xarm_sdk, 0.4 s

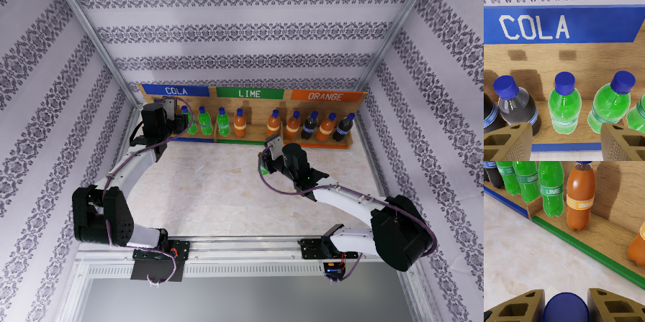R 326 -79 153, 74 51 -44, 57 -82 0, 28. L 457 259 217, 89 -10 -44, -10 -99 1, 47. Camera -104 1 848, 49 1 -87, 0 -100 -1
right.set_servo_cartesian([326.3, -79.3, 152.6, -180.0, -64.1, 34.9])
right.set_gripper_position(252)
left.set_servo_cartesian([457.4, 258.7, 217.4, 178.7, -63.6, -4.8])
left.set_gripper_position(419)

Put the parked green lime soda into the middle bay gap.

right.set_servo_cartesian([354.4, -70.6, 223.0, -179.8, -68.9, 32.5])
right.set_gripper_position(0)
left.set_servo_cartesian([483.4, 257.5, 197.8, 180.0, -63.1, -4.5])
left.set_gripper_position(423)
